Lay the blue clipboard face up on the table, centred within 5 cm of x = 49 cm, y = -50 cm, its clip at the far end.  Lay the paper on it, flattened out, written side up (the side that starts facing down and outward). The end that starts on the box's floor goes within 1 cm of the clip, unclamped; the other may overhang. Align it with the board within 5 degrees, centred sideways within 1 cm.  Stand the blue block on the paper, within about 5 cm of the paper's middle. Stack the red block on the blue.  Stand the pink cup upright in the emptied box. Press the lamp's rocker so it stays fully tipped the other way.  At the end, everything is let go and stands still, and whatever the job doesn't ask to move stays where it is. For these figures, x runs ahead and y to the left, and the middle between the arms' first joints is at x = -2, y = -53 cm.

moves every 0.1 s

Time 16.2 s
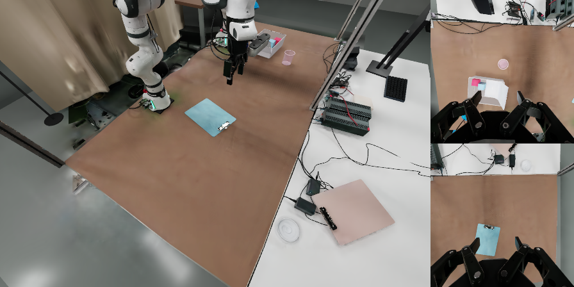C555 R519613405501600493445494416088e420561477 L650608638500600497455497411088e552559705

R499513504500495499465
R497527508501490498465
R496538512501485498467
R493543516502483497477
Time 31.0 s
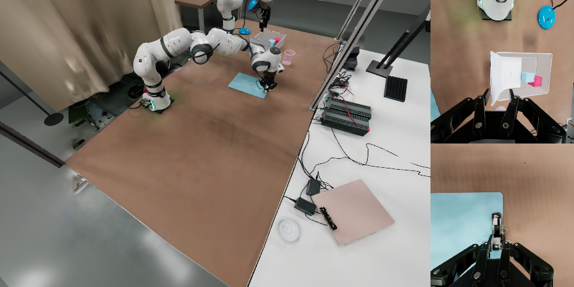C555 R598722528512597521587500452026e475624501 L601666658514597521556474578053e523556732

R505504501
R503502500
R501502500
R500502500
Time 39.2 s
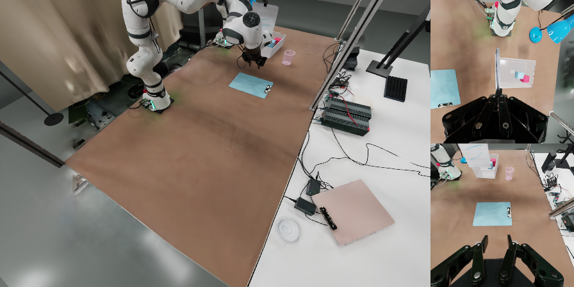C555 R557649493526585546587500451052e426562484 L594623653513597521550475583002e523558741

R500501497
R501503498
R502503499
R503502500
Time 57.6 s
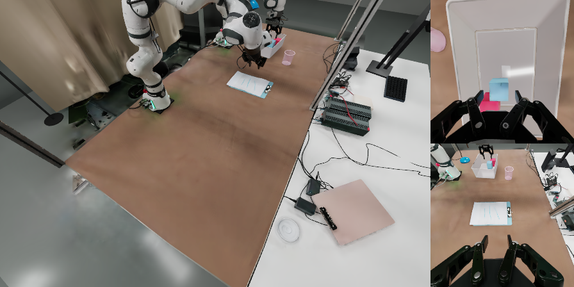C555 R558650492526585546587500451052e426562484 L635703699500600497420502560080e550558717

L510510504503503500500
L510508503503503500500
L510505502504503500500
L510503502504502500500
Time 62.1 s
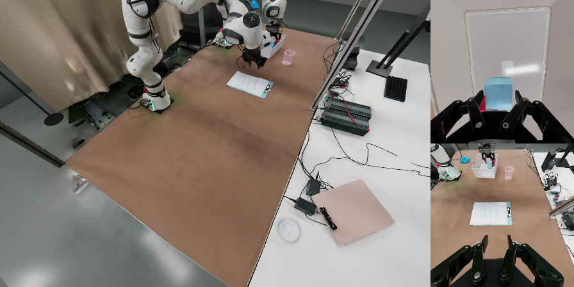C555 R558650492526585546587500451052e426562484 L639716701500600500420500560080e560564696

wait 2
L499499499
L499499498
L499499498
L499499498
L499499498
L499499499
L499499499500500500460
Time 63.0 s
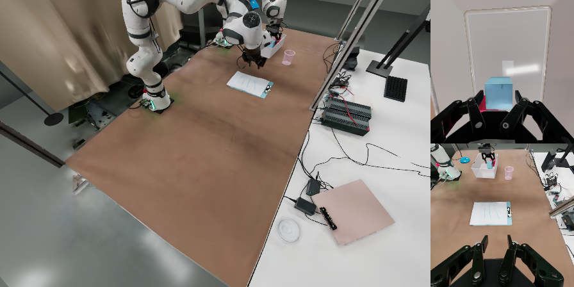C555 R558650492526585546587500451052e426562484 L639716701500600500420500560079e560564696

L499499499500500500460
L499499499500500500460
L499499499500500500460
L498499499500500500460
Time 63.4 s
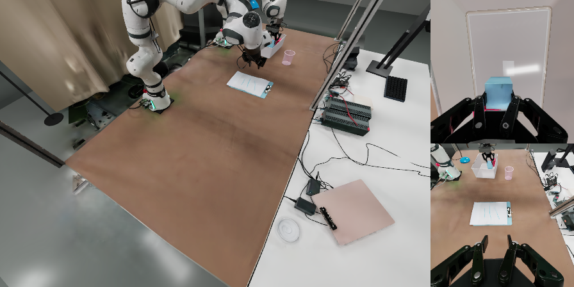C555 R558650492526585546587500451052e426562484 L639716701500600500420500560055e560564697

L498500500500500501460
L498501500500500501460
L498501500500500501460
L498501500
L498501501
L498501501
L498501501
L491491498
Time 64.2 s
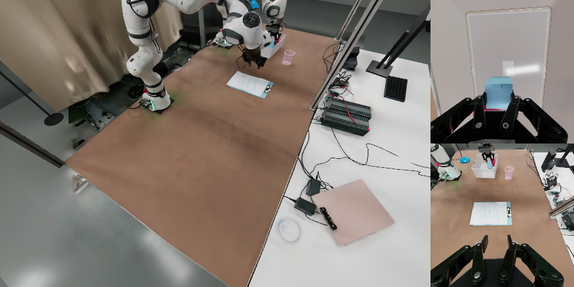C555 R558650492526585546587500451052e426562484 L639716701500600500420500560055e559564698

L485481495
L485463493
L487461491
L487452487496497500490
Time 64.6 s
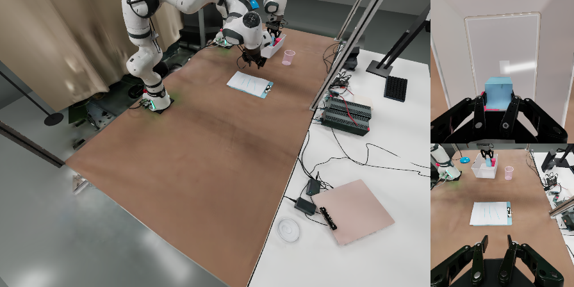C555 R558650492526585546587500451052e426562484 L637708702500600505422497562055e554560707

L488460489495497500490
L487449489495497500490
L487438488494497500490
L486440481495497500490
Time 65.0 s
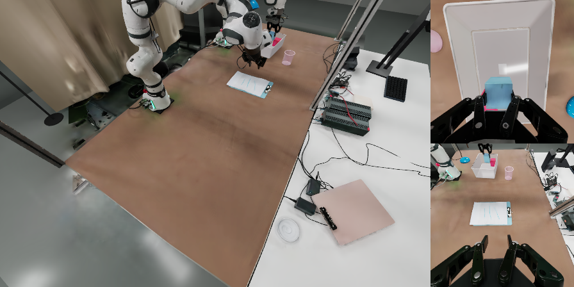C555 R558650492526585546587500451052e426562484 L634695699499600503421497562055e545557729

L487445475495496499490
L485462467497496499490
L483479462500496499490
L480492459501497500490
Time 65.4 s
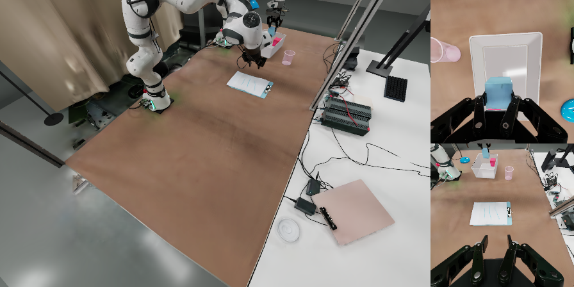C555 R558650492526585546587500451052e426562484 L629683690500600498420501560055e538559741

L479499458502497500490
L478502456502497501490
L479501454501496501490
L479501453501496501490
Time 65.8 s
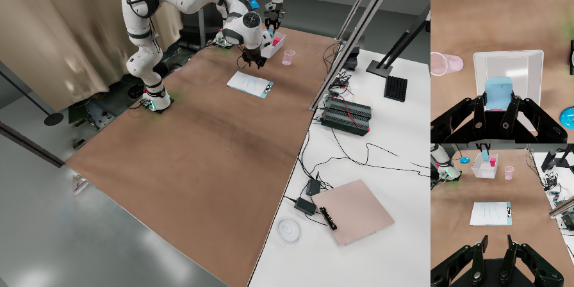C555 R558650492526585546587500451052e426562484 L623682677501600499420501560055e538558740

L480501453501496501490
L480502453501496501490
L481503453501496501490
L481504453501496501490
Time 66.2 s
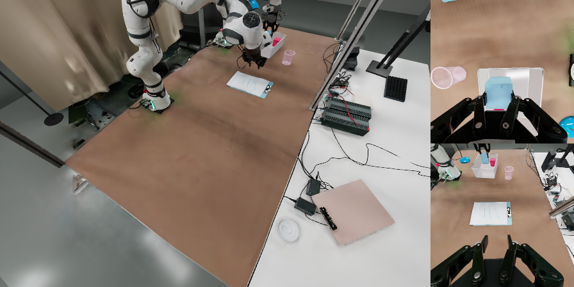C555 R558650492526585546587500451052e426562484 L617682666500600499419501559055e538558737

L483504452501496501490
L485503450501495500490
L487502449501495500490
L488502448501495499490
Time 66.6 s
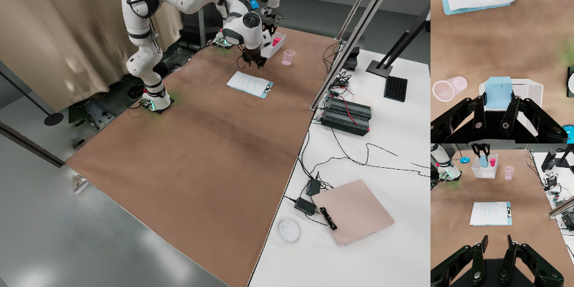C555 R558650492526585546587500451052e426562484 L608682652499600500418499558055e540557731

L489502447500496499490
L489503447500496499490
L488503447500496499490
L488504446500496499490
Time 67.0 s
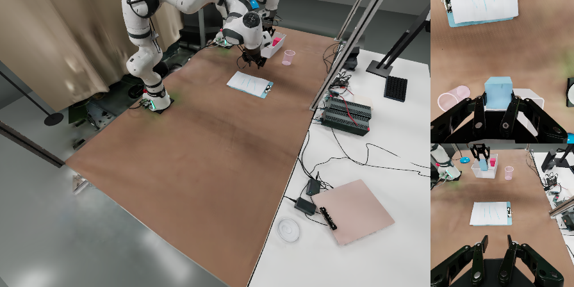C555 R558650492526585546587500451052e426562484 L602682640499600500418499557055e541556724

L488504446500495499490
L488505445501495499490
L488506445501496499490
L488508445501496499490
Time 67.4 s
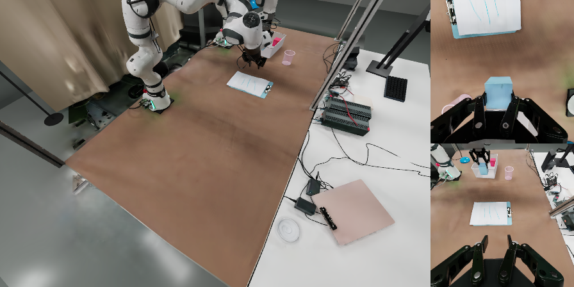C555 R558650492526585546587500451052e426562484 L596682627499600500417499556055e541556715

L487510445500496499490
L487511445500496499490
L487513445500496499490
L487514444500496499490
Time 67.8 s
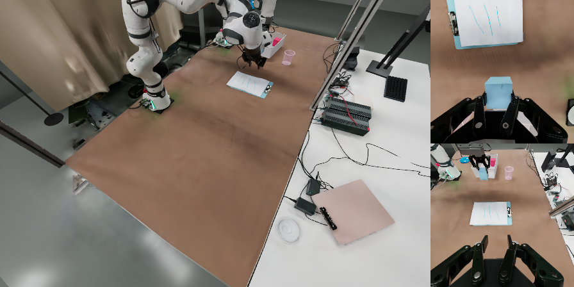C555 R558650492526585546587500451052e426562484 L590683614499600500416499555055e540557705

L487515444500496499490
L486516444500496499490
L486517443500496499490
L486518443500496499490
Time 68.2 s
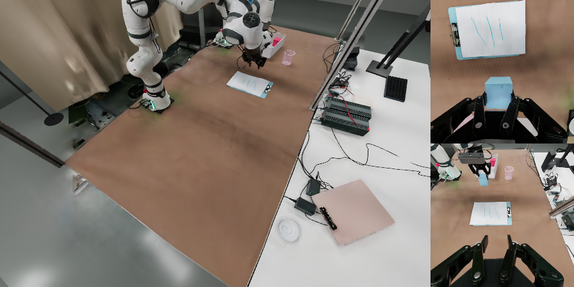C555 R558650492526585546587500451052e426562484 L585686601499600501416499554055e539560694

L486518443500497499490
L485518443500497499490e501520454
L485517444500497499490e501521456
L485517444499496500490
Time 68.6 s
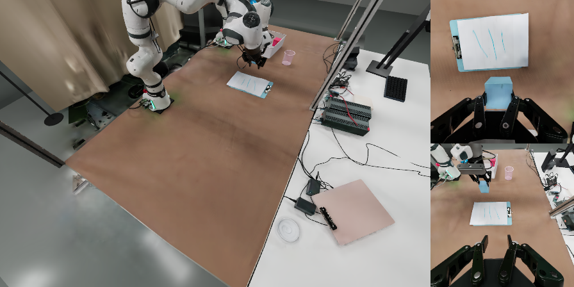C555 R558650492526585546587500451052e426562484 L578690588500600501416500554055e538564683

L486517446500496500490
L486517446500496500490
L485517446500496501490
L483518446501496501490
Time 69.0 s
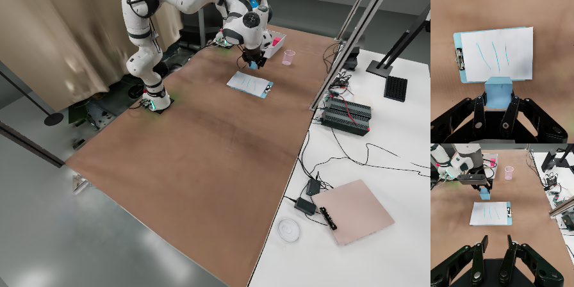C555 R558650492526585546587500451052e426562484 L574693576501600499415501553055e538568675

L481518447501496501490
L480518447501496501490
L480518448501496501490
L485514460501497501490
